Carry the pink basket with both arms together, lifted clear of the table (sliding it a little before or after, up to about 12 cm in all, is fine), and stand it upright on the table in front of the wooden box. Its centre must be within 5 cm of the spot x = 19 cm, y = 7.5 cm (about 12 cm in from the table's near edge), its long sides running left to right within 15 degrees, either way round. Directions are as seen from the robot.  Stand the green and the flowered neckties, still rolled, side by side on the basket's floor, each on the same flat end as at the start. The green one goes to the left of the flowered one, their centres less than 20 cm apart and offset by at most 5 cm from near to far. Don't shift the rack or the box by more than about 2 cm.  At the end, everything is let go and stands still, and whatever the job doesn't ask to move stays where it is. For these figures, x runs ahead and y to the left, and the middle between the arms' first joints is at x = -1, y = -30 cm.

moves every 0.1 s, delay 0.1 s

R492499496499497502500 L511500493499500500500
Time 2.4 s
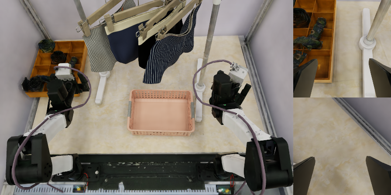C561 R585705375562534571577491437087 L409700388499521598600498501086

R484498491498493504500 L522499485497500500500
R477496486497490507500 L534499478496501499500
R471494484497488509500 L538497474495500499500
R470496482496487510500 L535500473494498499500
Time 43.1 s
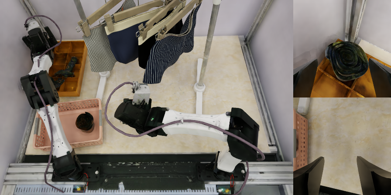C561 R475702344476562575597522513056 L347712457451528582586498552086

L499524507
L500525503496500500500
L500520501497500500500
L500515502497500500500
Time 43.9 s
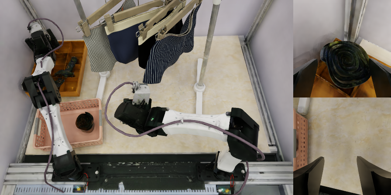C561 R475702344476562575597522513056 L346719460451529582586498551086

L501520500496500499500
L502517499496500499500
L502513499497501500500
L502511498497500500500
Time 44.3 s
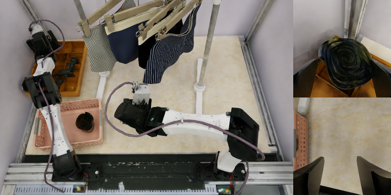C561 R475702344476562575597522513056 L346722460451530582586499552086

L502510498497501500500
L502511498497500500500
L502511498497500500500
L502510498497500500500
L501510498497500499500
L500510498497500499500
L500509498
L501506498
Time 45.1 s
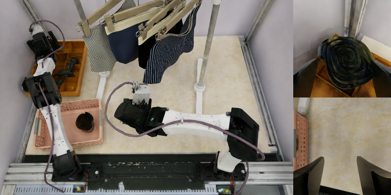C561 R475702344476562575597522513056 L346723460451530582586499552086

L501504498
L501504498
L501504498
L501503498
L500504498
L500503498
L501503498
L501503499
L501503499
L500503498
L500503499
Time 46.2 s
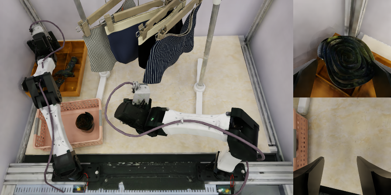C561 R475702344476562575597522513056 L346723460451531582586499551086

L500503499
L501503499499500500460
L501503499499500500460
L501502500500500500460
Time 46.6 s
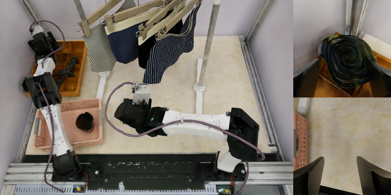C561 R475702344476562575597522513056 L346724459451533581586500551061

L499499500501500501460
L499499500501500501460
L499499500501500501460
L499487503503500501490
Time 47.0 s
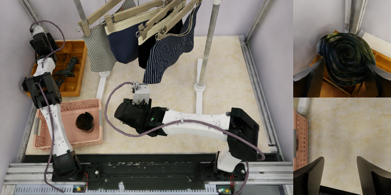C561 R475702344476562575597522513056 L346724459451533581586500551061

L499476505504500502490
L498463506506500502490
L497451507508500503490
L497430505511500504490
L498410504515500506490
L499411505515500506490
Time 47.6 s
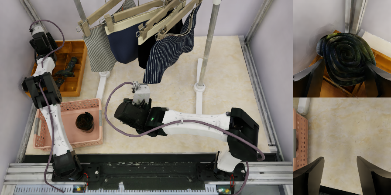C561 R475702344476562575597522513056 L346724459452534581586500551061

L499414505515500506490
L498425505514500506490
L500418496515499506490
L501426496514499506490
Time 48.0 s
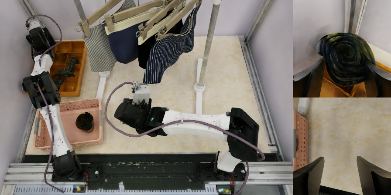C561 R475702344476562575597522513056 L347715459451530582586499551061

L500428497514499506490
L500407494518498507490
L499417495517498507490
L499426496515498506490
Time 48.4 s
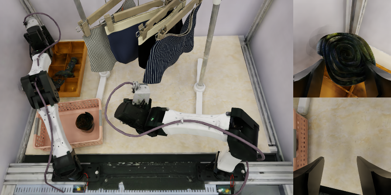C561 R475702344476562575597522513056 L347708456451530582585499552061

L502429487516497506490
L506437474514495506490
L510440462513493505490
L506432476516494506490
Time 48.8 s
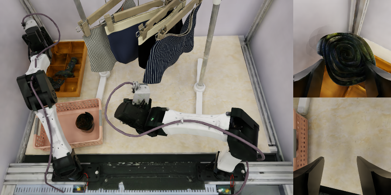C561 R475702344476562575597522513056 L348707449449531580584500554061

L504428494519496507490
L503433504519498506490
L508447490515497505490
L513454475513495504490
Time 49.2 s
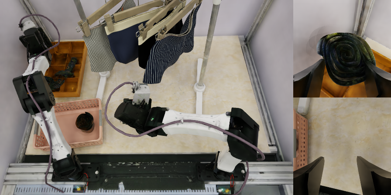C561 R475702344476562575597522513056 L349701444445527579582500557061

L517451463513493503490
L513441474516494504490
L512437476518493505490
L511442474517492504490
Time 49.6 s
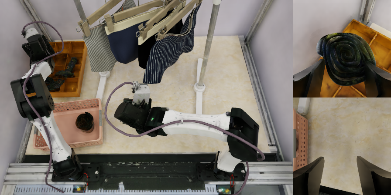C561 R475702344476562575597522513056 L353702432442530575579502561061

L513453464514491503490
L511456473514493503490
L510455473514492503490
L510456471514492503490
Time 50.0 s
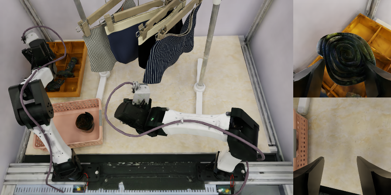C561 R475702344476562575597522513056 L357700421437530572576503566061

L513461463513490502490
L511461472513492503490
L510460472514491503490
L510464470513491502490
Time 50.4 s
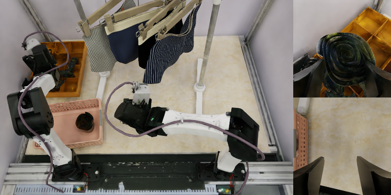C561 R475702344476562575597522513056 L361698410432529567571503570061

L512469461511489501490
L510468470511491502490
L510470469510490501490
L510476466509489501490
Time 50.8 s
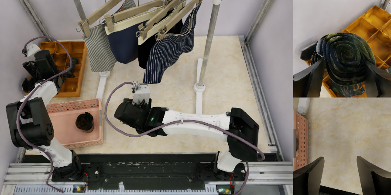C561 R475702344476562575597522513056 L364695399427527563566502575061

L512483458506488500490
L510483466506490500490
L509482465507489500490
L510485462506488500490
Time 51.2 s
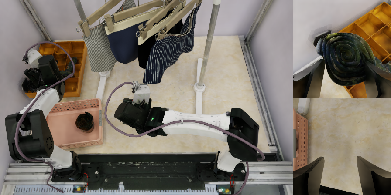C561 R475702344476562575597522513056 L368693388422527557559501581061

L513490455504487499490
L510488463505489500490
L508488463505488500490
L508492459504487500490
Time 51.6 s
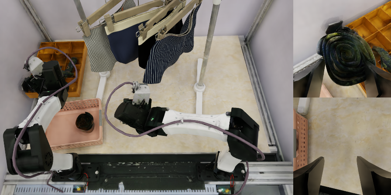C561 R475702344476562575597522513056 L372692377418528551553501585061

L511495453502486499490
L509494461503488500490
L508494460503487500490
L508498456502486500490
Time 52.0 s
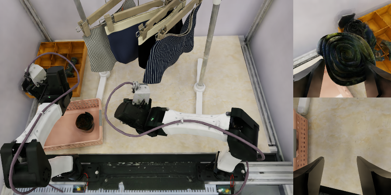C561 R475702344476562575597522513056 L376692366415529544546500589061

L511500450500485500490
L508498457501487500490
L505505458501487501490
L505508460502487502490
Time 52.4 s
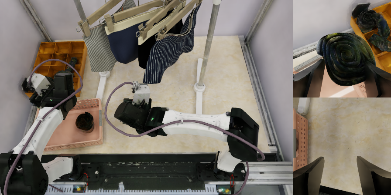C561 R475702344476562575597522513056 L380694355412533535538502593061

L506511460503487502490
L504520467503489503490
L499529475503491504490
L497530482503493505490
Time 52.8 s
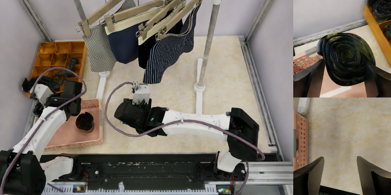C561 R475702344476562575597522513056 L383701346410535527530502596061

L497531490504496505490
L498525499507497505490
L497523503508498505490
L498516507509499505490
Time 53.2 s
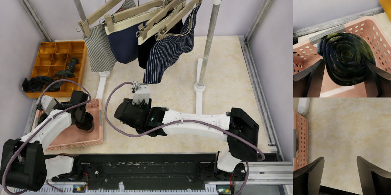C561 R475702344476562575597522513056 L383714340409536521526507596061

L498510509510499505490
L498506510509499505490
L498504509508499505490
L498502508508500505490
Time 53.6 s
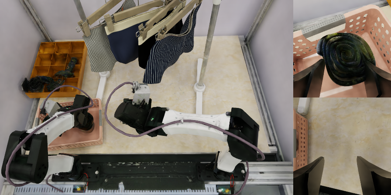C561 R475702344476562575597522513056 L383721340409536521525505597061

L498500507507500505490
L498499506507500505490
L498499506506500505490
L497500505505500505490
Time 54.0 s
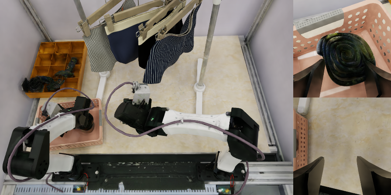C561 R475702344476562575597522513056 L383724340409536522525502597061

L498499504504500505490
L499498504503500504490
L499498503502500503490
L500498503502500502490
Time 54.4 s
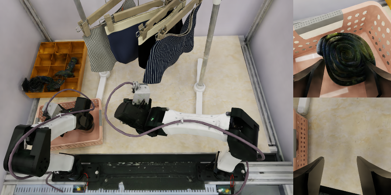C561 R475702344476562575597522513056 L382725341408533523524501597061

L500498502
L500498502
L500498502
L500498502
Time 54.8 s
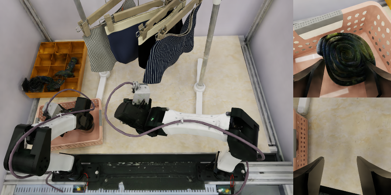C561 R475702344476562575597522513056 L382725341408532523525501597061

L500498502
hold
hold
hold
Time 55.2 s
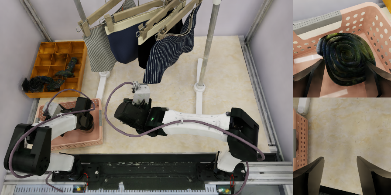C561 R475702344476562575597522513056 L382725342408532523525500597061

hold
hold
L499499499500500501527
L499499499500500501527
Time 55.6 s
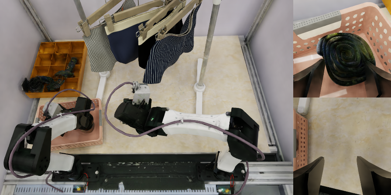C561 R475702344476562575597522513056 L382725342408532523525500597061

L499499499500500501525
hold
hold
hold
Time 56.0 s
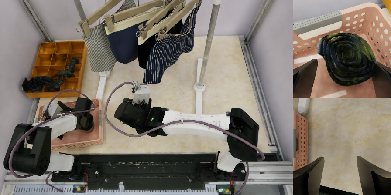C561 R475702344476562575597522513056 L382725341408531523524500597086

hold
L500489500
L500480500
L501463500
L502450502
L507441503
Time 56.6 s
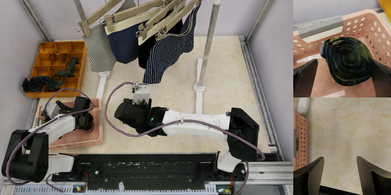C561 R475702344476562575597522513056 L382719341408531524525498597086

L511440499497500501500
L512449493494500501500
L511457489493499501500
L505474486493497501500
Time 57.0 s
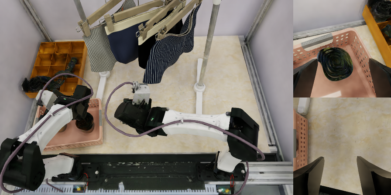C561 R475702344476562575597522513056 L386702345409530527527494596086

L501486487494497501500
L498494489495497501500
L498495493497498500500
L499495496
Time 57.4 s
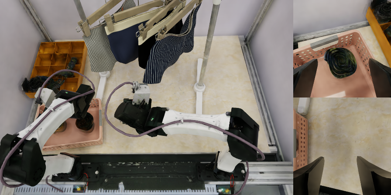C561 R475702344476562575597522513056 L387698342408531524525498597086

L499495498
L500496499
L500497500
hold
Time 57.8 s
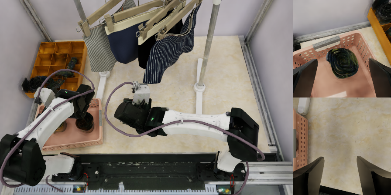C561 R475702344476562575597522513056 L387697342408530524525499597086

hold
hold
hold
hold
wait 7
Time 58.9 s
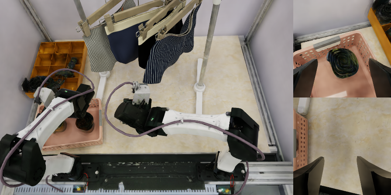C561 R475702344476562575597522513056 L387697342408531524525500597086

hold
hold
hold
hold
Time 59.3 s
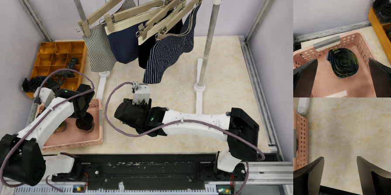C561 R475702344476562575597522513056 L387697342408531523525500597086

done
